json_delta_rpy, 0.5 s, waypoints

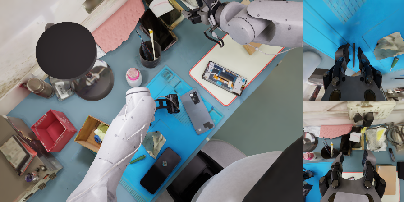R 506 -359 224, 76 0 -65, 0 -100 0, 58. L 361 -27 15, -6 -8 -99, -82 57 0, 21. Camera 271 45 998, 12 -12 -99, -69 -72 0

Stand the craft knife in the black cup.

{"right": {"position": {"x": 0.0, "y": 0.1, "z": -0.1}, "grip": 0.49}, "left": {"position": {"x": 3.7, "y": 3.1, "z": 1.1}, "rotation": {"roll": 0.6, "pitch": -0.4, "yaw": -0.4}, "grip": 0.00}}
